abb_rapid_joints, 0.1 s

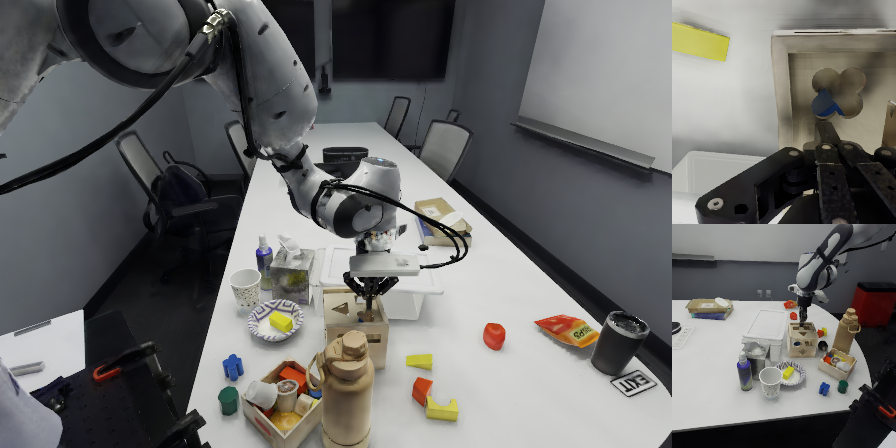R joints -16 44 7 -104 -7 147 -55, 631 -101 146, -1 1 -100, -75 66 1, 0. Camera 156 -482 666, 62 64 -46, 72 -69 0
MoveAbsJ [-15.6,44.3,6.5,-103.5,-6.8,147.1,-55.0], vmax, fine, tool0;
g_MoveTo 0.0;

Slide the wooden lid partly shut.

MoveAbsJ [-15.5,45.4,6.1,-103.2,-7.3,148.6,-55.1], vmax, fine, tool0;
